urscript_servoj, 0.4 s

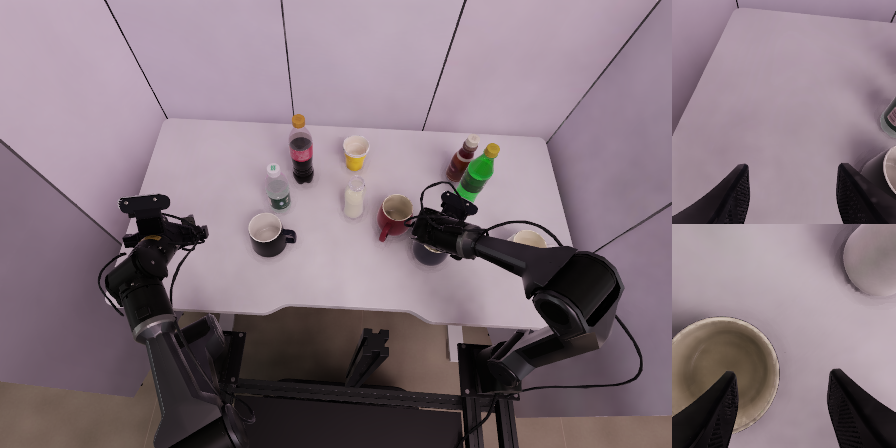R joints 42 94 -50 -36 63 97, 256 -217 129, 29 -44 -85, -61 -77 19, 49. L joints 34 37 -31 -25 44 32, 210 367 243, 73 15 -66, 19 -98 -1, 49. Camera -125 46 925, 46 0 -89, 5 -100 2
servoj([0.7378, 1.6437, -0.8772, -0.6239, 1.1039, 1.6955]) # right
rq_move(130) # right
servoj([0.5919, 0.6449, -0.5472, -0.4316, 0.7639, 0.5502]) # left
rq_move(129) # left

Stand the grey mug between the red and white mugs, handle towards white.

servoj([0.5501, 1.5932, -0.9837, -0.4371, 1.0896, 0.7818]) # right
rq_move(127) # right
rq_move(127) # left
